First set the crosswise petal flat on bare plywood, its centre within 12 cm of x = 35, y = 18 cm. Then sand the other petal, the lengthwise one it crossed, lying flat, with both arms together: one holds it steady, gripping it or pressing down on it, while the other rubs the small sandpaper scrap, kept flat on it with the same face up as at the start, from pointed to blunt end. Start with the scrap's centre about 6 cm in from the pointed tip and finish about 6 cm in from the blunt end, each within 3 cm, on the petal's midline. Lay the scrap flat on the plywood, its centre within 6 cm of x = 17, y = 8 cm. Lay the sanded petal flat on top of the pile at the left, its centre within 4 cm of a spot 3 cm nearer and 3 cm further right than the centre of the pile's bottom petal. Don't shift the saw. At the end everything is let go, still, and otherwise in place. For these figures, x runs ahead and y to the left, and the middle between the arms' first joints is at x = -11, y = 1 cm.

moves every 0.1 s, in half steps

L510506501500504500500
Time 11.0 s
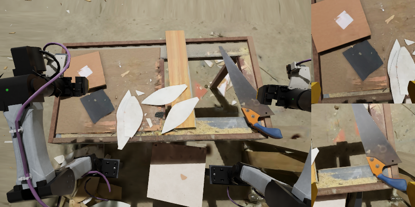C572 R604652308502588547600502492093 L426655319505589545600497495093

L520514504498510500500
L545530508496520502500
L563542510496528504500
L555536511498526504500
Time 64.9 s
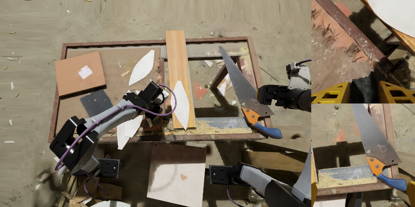C572 R604653308502588547600502492093 L502717313530594516573487433028

L483480510477454528500
L481480508477454528500
L480482506474456527500
L480482504474456527500
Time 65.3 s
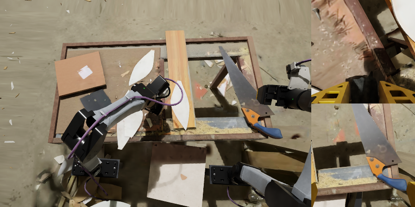C572 R604653308502588547600502492093 L501716314517598507587488452028

L480482504472456525500
L478480504472454523500
L480480502472454521500
L476482502470454519500
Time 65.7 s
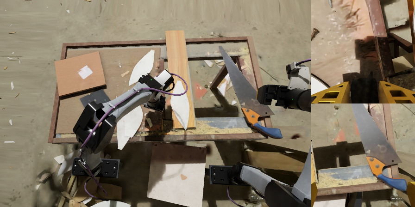C572 R604653308502588547600502492093 L501716315507600496596492473028

L478482500467454515500
L482482498465452511500
L485482493463452508500
L487480493462452506500
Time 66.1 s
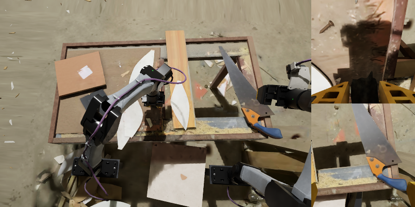C572 R604653308502588547600502492093 L499717317505598483600494497028

L489482491462454504500
L491480491462454502500
L493482491462452500500
L495480490464452498500
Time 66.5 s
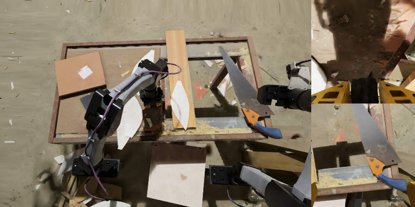C572 R604653308502588547600502492093 L498718317511595469598496521028

L495482490464452498500
L497484492463452496500
L501492494465454493500
L503496494469460491500
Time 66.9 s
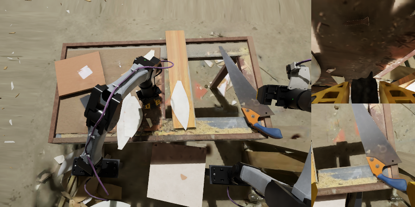C572 R604653308502588547600502492093 L498719318521589460590498543028

L503494492475470492500
L503498490481480494500
L501506490487486495500
L501508494492492497500
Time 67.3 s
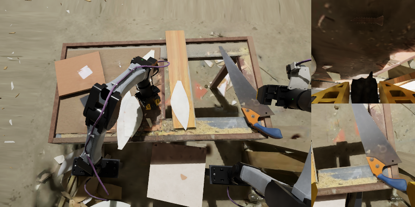C572 R604653308502588547600502492093 L498720316527585456585500552028

L500508500494494497500
L500508504496496496500
L498506502
hold
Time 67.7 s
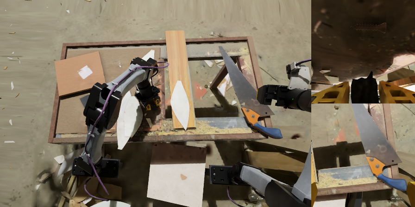C572 R604653308502588547600502492093 L498721316529585455585499553028

hold
hold
hold
L498500500498498500515
L498500498498500500515
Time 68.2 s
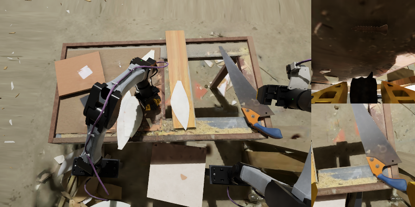C572 R604653308502588547600502492093 L498722317530584455584499554037

L498498498498500500510
hold
L500496498
L500496498
L500496498
L500496498
L500496498
L500496498
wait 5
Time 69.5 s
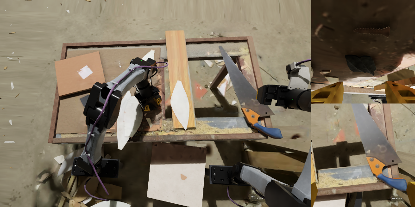C572 R604653308502588547600502492093 L498722316530584454584500554042

L498490500504498504500
L498486502509496507500
L496470504520492516500
L495456507531488525500
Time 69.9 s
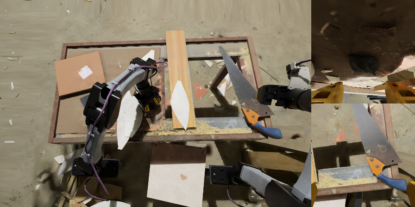C572 R604653308502588547600502492093 L497721316528585455582503557042

L493444511541486530500
L496438517550486533500
L494452523551484533500
L491468527554480535500
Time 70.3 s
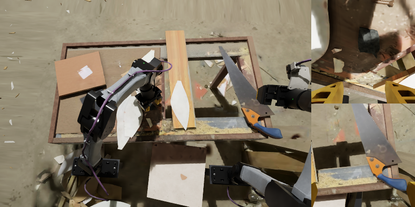C572 R604653308502588547600502492093 L497713315517594470579506561042

L489486529554480537500
L491494533556480537500
L496500537555482531500
L496502539551484523500
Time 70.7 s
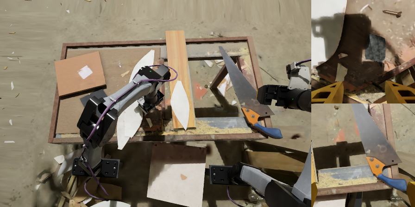C572 R604653308502588547600502492093 L496714314502599483574510566042

L498500540548484519500
L500494540546486514500
L504492538543490512500
L504494536541492510500
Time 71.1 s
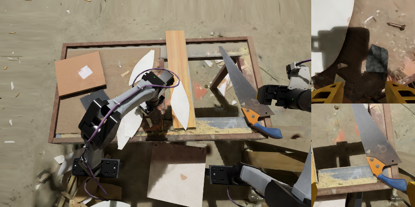C572 R604653308502588547600502492093 L495718314492599494570510571042

L506488536537494506500
L505484534532494503500
L507480531528496499500
L507478529526498497500
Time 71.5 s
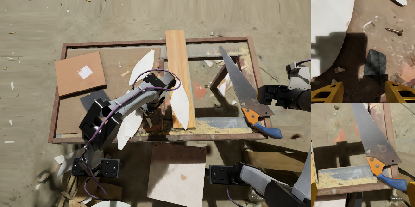C572 R604653308502588547600502492093 L495719315489599499568508573042

L507478527524500498500
L507478527524500498500
L506480523522500498500
L506486518516500498500
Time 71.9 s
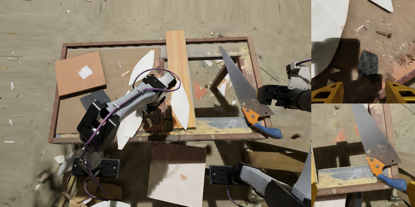C572 R604653308502588547600502492093 L496717318490599507568502574042

L501494512508500501500
L501500506
hold
hold
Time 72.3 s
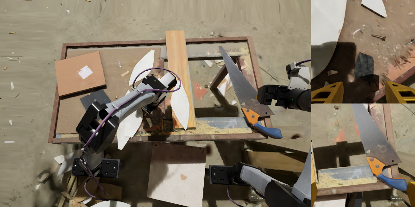C572 R604653308502588547600502492093 L495716319490599510568500574042

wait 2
L500514502498506500500
L499524506496510500500
L498536504496514502500
L496546502496514502500
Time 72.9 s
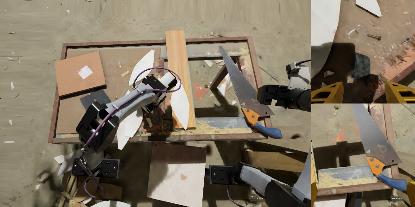C572 R604653308502588547600502492093 L496716320491599511569498573042

L494552497494514505500
L492552497493512507500
L494546499492512505500
L494544499494510505500
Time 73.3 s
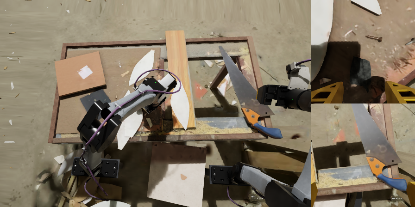C572 R604653308502588547600502492093 L496720320491599512572498570042

L492544497494508505500
L491540495492506505500
L492540497492506505500
L491540495492504505500
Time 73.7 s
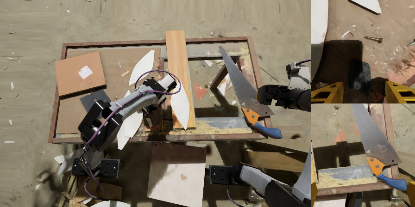C572 R604653308502588547600502492093 L497722320492599512573498569042

L491538495492504505500
L489534493492504505500
L489530493492504505500
L489530493492504505500
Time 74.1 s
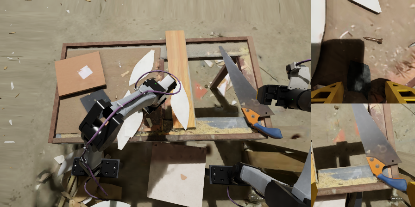C572 R604653308502588547600502492093 L497723320492599512573498569042

L489528493492504505500
L489528493492504505500
L491524493494504505500
L494516497
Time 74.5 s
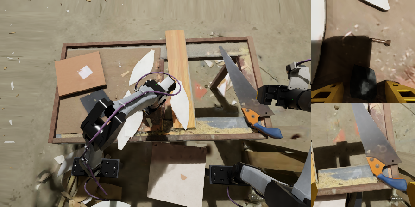C572 R604653308502588547600502492093 L496726319490599510574501568042

L498506500
L498506500
L498506500
L498506500
L498506500
L498506500
L498506500
L498506500
L498506500
L498506500
L498504500498500500495
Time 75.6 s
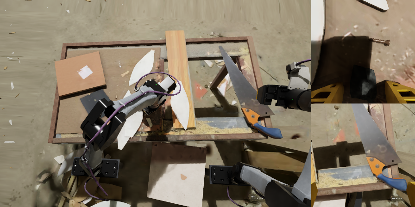C572 R604653308502588547600502492093 L496726319490599510574501567041

L498504500498500500495
L498504498498498500491
L496504496498498500491
L496504496496498500491
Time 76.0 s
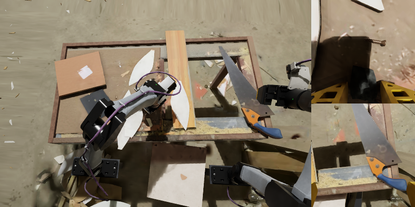C572 R604653308502588547600502492093 L496726320491599511574500567030

L493504495496498502491
L493502495496498502491
L495502494496498502491
L495502494496498502495
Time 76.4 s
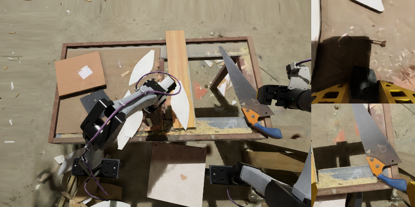C572 R604653308502588547600502492093 L496726320491599511574500567028

L495502494496498502495
L495504494496498502495
L495502494496500502506
L495502494
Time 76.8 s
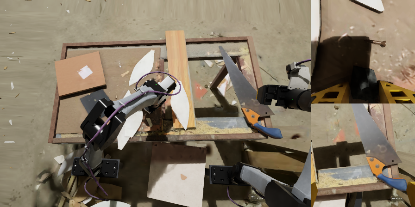C572 R604653308502588547600502492093 L496726320491599511574500567028

L495502494
L495502494
L495490494500500500500
L495476494502500498500
R494508497502500500500 L496448496507502493500
R487516495504500500500 L498418496513506491500
R487520495 L500408498515506488500
R473532493514498499500 L518396500519520488500
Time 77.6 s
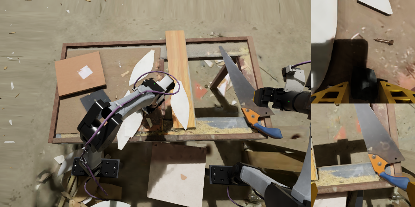C572 R602656306501589545600502493093 L494722318490599510574501567028

R463542492522498498500 L532394501519532490500
R461544492522498498500 L538406502517536492500
R464540500526500495500 L559414502519538490500
R467542507530502495500 L574422499521540490500
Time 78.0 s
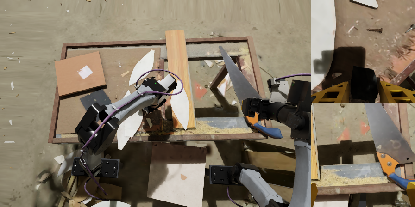C572 R595664302499587549600503497093 L496717317490599510581502558028

R462556504528502495500 L582430496521542490500
R479532508526506495500 L566438501521532492500
R479528512528506497500 L566450501520532494500
R475534513530506497500 L568460499518532496500
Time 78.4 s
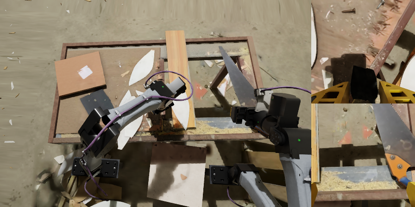C572 R588675300498583556600502500093 L505712314494599514590499544028

R462554502528504497500 L582464496518538496500
R477530506524506498500 L568466499518530496500
R479526512528510499500 L570462499520530494500
R475532513530510499500 L572462499520532496500
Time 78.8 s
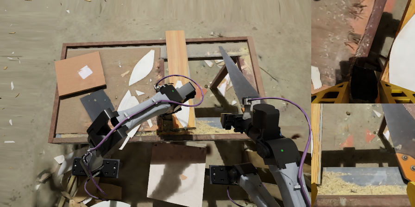C572 R581684297498578562600501503093 L513712311494599516595501531029

R462554502530506499500 L584460498520536494500
R477530506526508499500 L572462499518532494500
R481524512528512501500 L570462497518532494500
R475526513532512503500 L570462497518532494500
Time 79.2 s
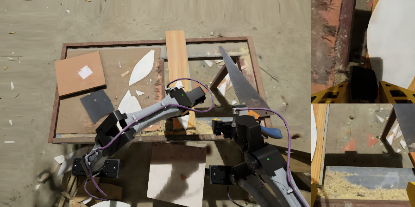C572 R575693295497573568600499506093 L522712309496598517598501517029

R464550504530508501500 L582462494520536494500
R478532506526510501500 L570464493518530494500
R477520514531514505500 L558476496518532494500
R467520515533514507500 L548490501518534494500
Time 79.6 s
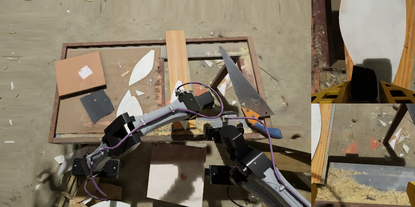C572 R570701293496569572600497508093 L529713307497598519600502505029

R457534508533510505500 L551498503518538494500
R475522511525514506500 L549492507517530490500
R480508518527516507500 L547492507519524488500
R478496520527516509500 L541490510519520486500
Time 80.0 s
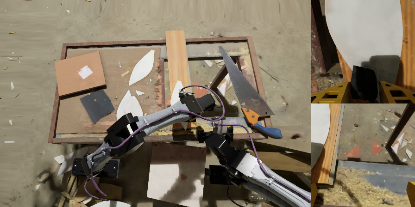C572 R563709292496564577599496509093 L530716306496598519600505493029

R471504515525512508500 L539490512519518486500
R477506510521510506500 L539486512519516486500
R483500512521512508500 L542482514519514484500
R489496511519510508500 L539482512517512484500
